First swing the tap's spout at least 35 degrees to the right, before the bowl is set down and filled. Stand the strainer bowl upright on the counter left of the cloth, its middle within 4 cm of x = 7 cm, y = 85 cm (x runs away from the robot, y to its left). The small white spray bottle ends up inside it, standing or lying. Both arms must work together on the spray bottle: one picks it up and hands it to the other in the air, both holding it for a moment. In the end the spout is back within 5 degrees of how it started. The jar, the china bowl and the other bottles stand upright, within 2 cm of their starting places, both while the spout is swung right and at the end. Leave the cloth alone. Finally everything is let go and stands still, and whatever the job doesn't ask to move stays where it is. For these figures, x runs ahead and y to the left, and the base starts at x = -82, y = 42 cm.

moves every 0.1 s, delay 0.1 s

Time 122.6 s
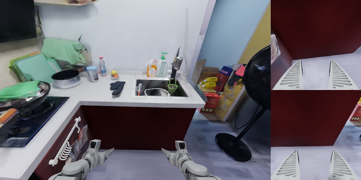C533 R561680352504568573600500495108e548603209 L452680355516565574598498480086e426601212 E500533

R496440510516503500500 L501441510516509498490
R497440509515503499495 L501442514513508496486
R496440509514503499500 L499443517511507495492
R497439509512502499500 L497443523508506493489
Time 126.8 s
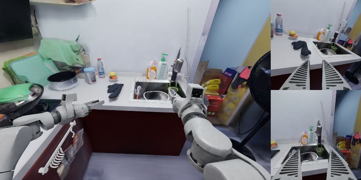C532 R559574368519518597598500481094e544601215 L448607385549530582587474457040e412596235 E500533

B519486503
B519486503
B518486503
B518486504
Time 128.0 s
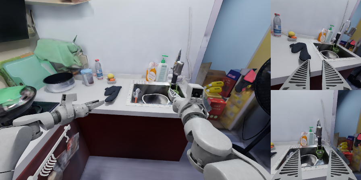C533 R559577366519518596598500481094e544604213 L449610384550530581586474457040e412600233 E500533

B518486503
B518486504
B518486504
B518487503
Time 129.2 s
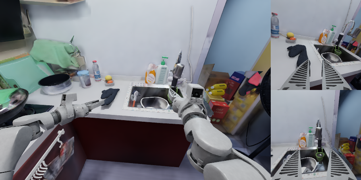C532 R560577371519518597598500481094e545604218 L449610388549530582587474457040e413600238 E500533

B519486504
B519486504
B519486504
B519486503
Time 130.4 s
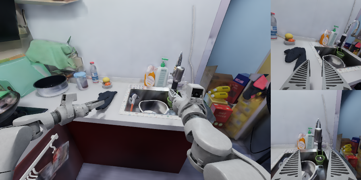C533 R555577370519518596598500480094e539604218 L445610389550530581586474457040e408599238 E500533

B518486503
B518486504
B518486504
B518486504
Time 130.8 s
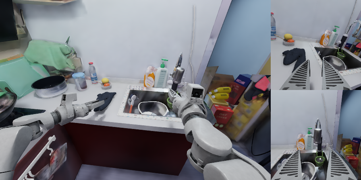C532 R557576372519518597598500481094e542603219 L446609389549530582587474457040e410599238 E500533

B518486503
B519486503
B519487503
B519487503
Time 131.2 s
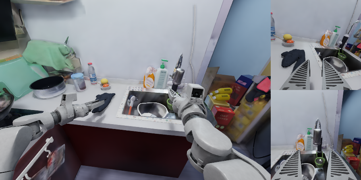C533 R558576368519518597598500481094e543603215 L447609385549530582587474457040e411599234 E500533

B519486503
B518486504
B518486504
B518486503
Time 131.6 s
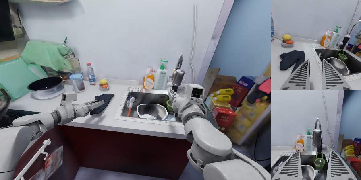C532 R559571366519518596598500480094e543598214 L448604385550530581586474457040e411593234 E500533

B518486503
B518486503
B518486503
B519486503
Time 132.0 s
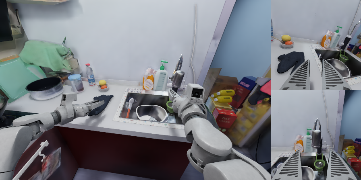C532 R558577372519518596598500480094e542604220 L447610391550530581586474457040e410599240 E500533

B519486504
B519486504
B519486503
B518486503
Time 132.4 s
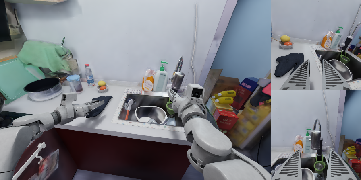C533 R553580366518518597598500482094e539607213 L442613383549530582587474458040e407603232 E500533

B514489502
B510492502
B506495501
B504496501
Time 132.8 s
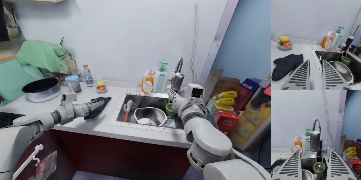C532 R558573368519518596598500480094e542600216 L448606386550530581586474457040e410595236 E500533

hold
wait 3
R501500504500499500495 L506503503
R502500509500499500495 L511505505499499501500
R502499520500500500495 L522510510498498503500
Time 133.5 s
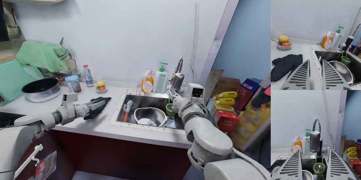C532 R559572369519518596598500481089e542600219 L450607387550531581586474457040e412596237 E500533

R502499528 L531514514497497503500
R503497536500499500495 L538515517497496503500
R504496540 L540515518497496503500
R504495537 L542515519497496503500
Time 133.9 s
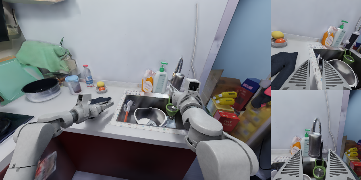C532 R561573382519519596598499481083e540602231 L465614393544537581589477462040e419600243 E500533

R503495533501498500500 L541516519497495503500
R501497524 L540517519496495503500
R500497517 L539518518496496503500
R500498509501500501479 L534520517496496503500
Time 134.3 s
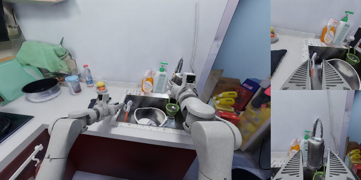C532 R562572392518518597598499482083e540603242 L481622400537544582593480469040e430603252 E500533

R500498504501500501479 L530523515495496503500
R504500499500498500491 L526526512494496503500
R508501497500497500500 L523527511494496503500
R517501495500495500500 L520526510494496503500
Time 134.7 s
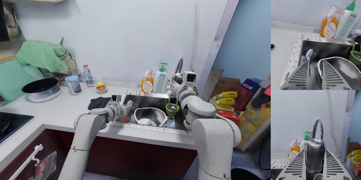C532 R564571392516517597599500484061e542603244 L492633405531552580595482475040e440604260 E500533

R524502493500493500500 L520524509494497503500
R533501492499491500500e536508505 L515517507496498502500
R534502493499489500500e540507507 L510510505497499501500
R536500496500489499500 L504504503
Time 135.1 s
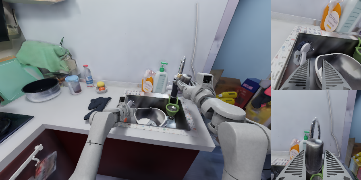C532 R576572390504518598600501496062e553605246 L498640407527558577596483479040e446603265 E500533

R534499498500489499500 L502501502
R535499502500490499500
R535498506501489499500
R532498508501490499500
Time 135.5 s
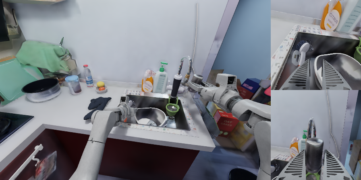C532 R590572389488518598599501512062e569606250 L499640407527558577596483479040e447603266 E500533

R530498508500492499500 Le494499501
R520497506500494500500 Le494499501
R515497505501496499500 L498499501
R506497503
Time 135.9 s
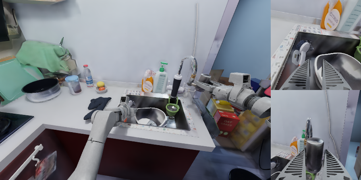C532 R598572392480518596598500521062e580604254 L498641407526558577596484480040e446603266 E500533

R503497501
R500497500
R500497500
R500498500
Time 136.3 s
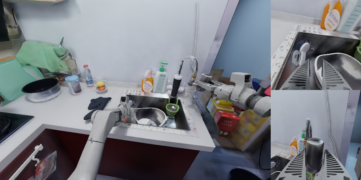C532 R599572392480518596598499521062e581603254 L498641407526558577597483480040e446603267 E500533

R500498500
hold
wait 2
R500499499500500501509 L502506502499499500500
R499500499500500501509 L504511504497499501500
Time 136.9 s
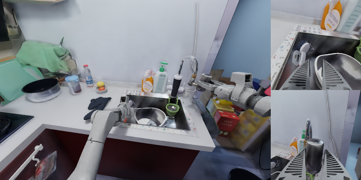C532 R599571392479518596598500521065e581603254 L498641408526558577597483480040e446602268 E500533

R499500493500500501521 L508522508493499501495
R500500487500501501517 L509529511491499502495
R503503476499501500513 L507529510492499502500
R505504468499500500506 L506525508494500501500
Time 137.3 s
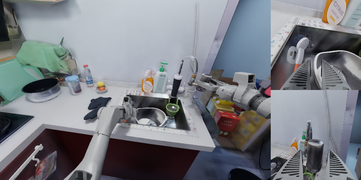C532 R600570387480517597598500520086e581604250 L502651411524566571597483483035e449599274 E500533

R506505464 L504521506496500501500
R505506464 L503518505
R503505473 L502513503498500500500e494496508
R502504482 L502509501e493496507
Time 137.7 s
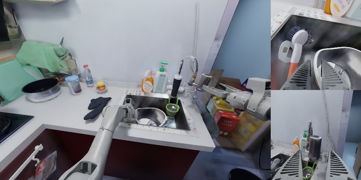C532 R602570374480517596598500521089e580605243 L504658413524569568597482484035e450597279 E500533

R501503491 L497505502500500501465
R500503496 L499503500500500501465
R499502498 L500502499499500500483
L500502498499500500484
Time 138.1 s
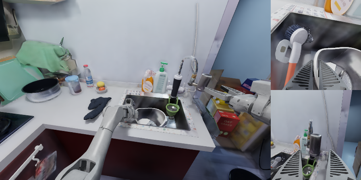C532 R603571372480517596598500521089e580605240 L503659414523569568597483484017e449597280 E500533

L501502498499500500484
L500498499
L500494499
L499486502
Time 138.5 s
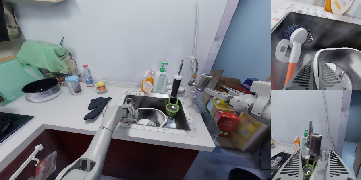C532 R603571372480518596598500521089e580605240 L503658413523570568597484484016e449596281 E500533

L499479504
L499480504
L500485503
L501492501
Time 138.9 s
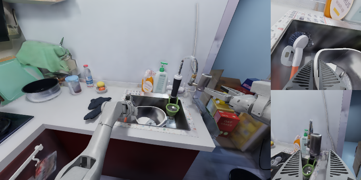C532 R603571372480518596598500521089e580605240 L502652414523570568597484484016e449596282 E500533

L501496501e495499502
L501498501e495499501
L498498502
L499498502
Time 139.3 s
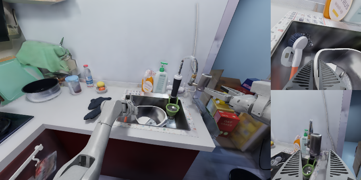C532 R602571372480518596598500521089e580605240 L503651414523570567597483484016e449595282 E500533

L500498502
L500498502
hold
hold
hold
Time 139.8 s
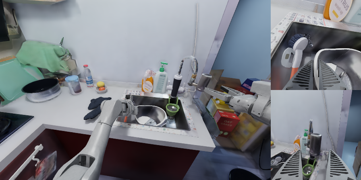C532 R602571372480518596598500521089e579605239 L503651414523570568597483484016e448595283 E500533

hold
R501506500 L500495502502502500490
R502513500 L499489505503503500490
R504529500499500500496 L498477510506506499490
R506541500 L499468514508509498490
R507551499498500500493 L499457518509512498490
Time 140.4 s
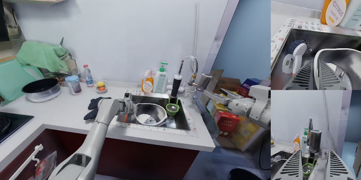C532 R604579372479517596598500521085e576606234 L503643418530564570595483475016e442593284 E500533

R508556498 L499450520510514497490
R509557499498500500494 L499443520510515497490
R508556501 L498442518508516498490
R509550510 L496440514506515499490
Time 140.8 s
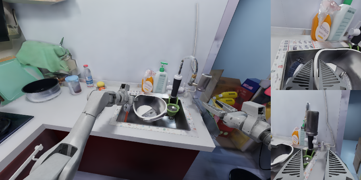C532 R607600372479518596598500521077e572606230 L505623424549554568586482452016e429585291 E500533

R511545518 L491438511505514499490
R514534532 L484442503502511500490
R515527541 L477446499501509500490
R514521546499500499500 L467456495500505500490
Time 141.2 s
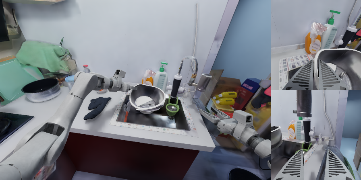C532 R612616382479519596598501521077e573606236 L501599425561550561576483437016e418572298 E500533

R513518547 L457466493
R508511547499500499495 L448478490500497501490
R503507546498500499495 L444485489500495501490
R497501545498500498493 L442492486499494501490e469492476
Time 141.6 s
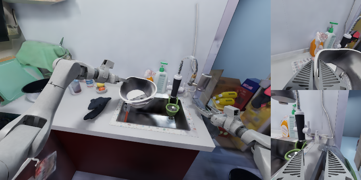C532 R615623399479522595598501521072e577604252 L481587423560549563578484439016e407566295 E500533

R494499544497500498500 L442493485498494500490e469490475
R493498543496500499494 L437495487499493501490
R493498543496501499500 L439496487498494501490
R494498540497501499495 L442501487497494501490
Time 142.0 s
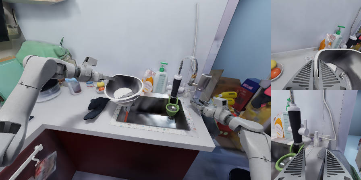C532 R612623415479527594598501521064e579601265 L458582418554550568582484446016e397563285 E500533

R494497537497500499500 L440502489497492501490
R497498527 L440506490496491501490
R499497519 L440508490496491501490e482485479
R500499510 L440508491496491501490e482482479
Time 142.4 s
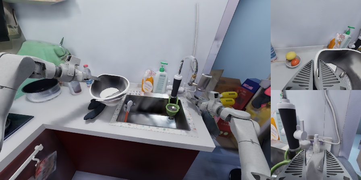C532 R610623426479529593598502521061e579597274 L435582415546552572588483456016e390559278 E500533

R500499505 L435507493497491502490
L436505492497491501490
L438505492497491501490
L438505492497490501490
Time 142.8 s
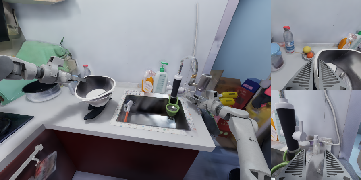C532 R610623426479529593598502521061e579597275 L410583413536556575593483468016e385552271 E500533

L438505492497490501490
L438505492496491501490e492476491
L437504493497491501490e493474494
L436500494498490501490
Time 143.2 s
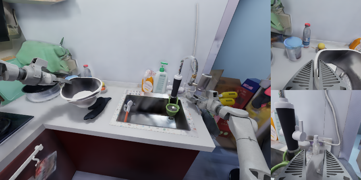C532 R610623427479529593598501521061e579597276 L385586411525559576597483481016e382546269 E500533

L440503495497491501490
L445509498496491500490
L448508501497490500490
L454512505497490500490
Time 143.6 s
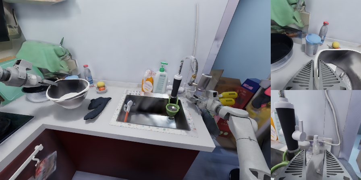C532 R610623427480529593598501521061e579597276 L363590410515564575598483495016e382539271 E500533

L458517507497490500490
L466519507497491499490
L471520506497493499490
L481520505498495499490
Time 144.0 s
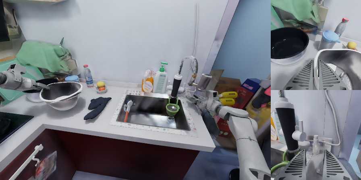C532 R610623427480529593598501521061e579597276 L347601411505569572598484508016e384536278 E500533

L489517505499497499490
L495518502
L498514501
L500509501
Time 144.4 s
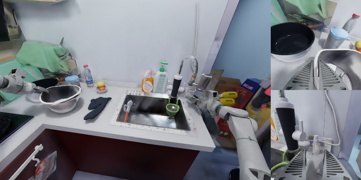C532 R610623427480529593598501521061e579597276 L344606412504569572598483510016e386535283 E500533

L500508499
L501505499
L500504499
L500503499
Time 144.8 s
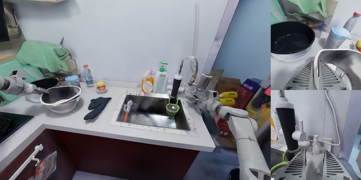C532 R610623427480529593598501521061e579597276 L344608412504569572598483510016e387536283 E500533

L500502499
L500502499
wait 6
R499501505 L500501500499499500505
R498502509501500500500
R497504519503500500500 L501498499500500500516
